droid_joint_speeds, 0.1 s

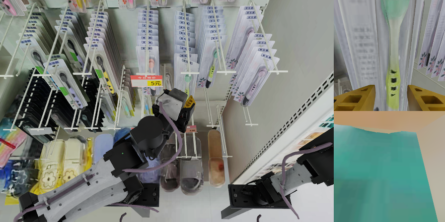R joints -65 91 94 -60 -47 -47, 270 -508 789, 83 -1 -56, -3 -100 -2, 94. L joints -56 34 33 0 -25 0, 214 47 809, 87 -49 -1, -49 -87 -1, 31. Camera -151 80 1371, 49 2 -87, 1 -100 -2

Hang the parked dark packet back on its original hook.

[0.00, 0.00, 0.00, 0.00, 0.00, 0.00, 0.00, 0.05, 0.12, 0.01, 0.12, 0.03, 0.00, 0.67]
